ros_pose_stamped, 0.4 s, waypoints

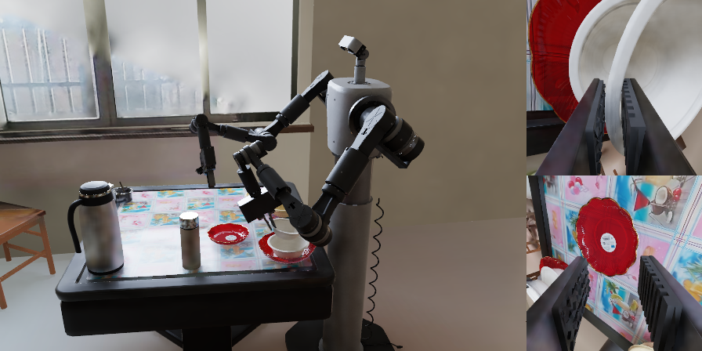R 589 -26 187, -12 56 -82, 15 -81 -57, 29. L 377 272 133, -40 -7 -91, -89 -18 41, 10. Camera 567 1775 878, -10 -93 -34, -99 11 0
right_pose: {position: {x: 0.5890, y: -0.0262, z: 0.1869}, orientation: {x: -0.950, y: -0.090, z: 0.037, w: 0.296}}
right_gripper: {position: 0.0294}
left_pose: {position: {x: 0.3769, y: 0.2721, z: 0.1329}, orientation: {x: 0.756, y: -0.621, z: -0.137, w: 0.158}}
left_gripper: {position: 0.0097}

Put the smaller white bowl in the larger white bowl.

right_pose: {position: {x: 0.5890, y: -0.0261, z: 0.1870}, orientation: {x: -0.950, y: -0.090, z: 0.037, w: 0.296}}
right_gripper: {position: 0.0289}
left_pose: {position: {x: 0.3731, y: 0.2764, z: 0.1211}, orientation: {x: 0.752, y: -0.625, z: -0.140, w: 0.154}}
left_gripper: {position: 0.0056}
